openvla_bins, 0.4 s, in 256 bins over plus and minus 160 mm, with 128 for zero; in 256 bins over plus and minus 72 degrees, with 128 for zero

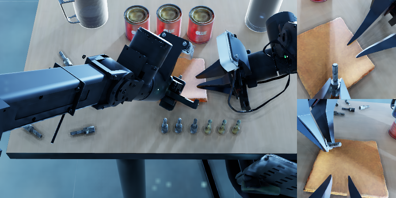R 114 -39 823, -92 22 33, -3 -86 51, 20. L 50 -18 799, 46 3 89, 80 43 -43, 12. Camera 698, 0 -52 -86

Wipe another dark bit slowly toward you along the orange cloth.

126 119 111 128 128 129 59 129 117 106 135 137 139 0
